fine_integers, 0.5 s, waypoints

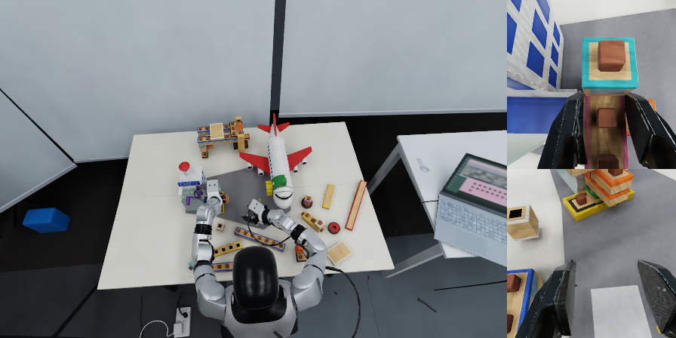R 371 21 54, 44 75 -50, 86 -51 0, 52. L 457 146 83, 71 -1 -71, 0 -100 1, 31. Camera -83 6 1153, 52 -3 -85, -9 -100 -2
37126,2108,5422,-20428,-11715,-11867,5171,45748,14598,8250,28920,144,12003,3115

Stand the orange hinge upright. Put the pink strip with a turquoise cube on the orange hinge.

37144,2105,5439,-20435,-11717,-11857,5276,45739,14363,8218,28077,-2805,11645,1822
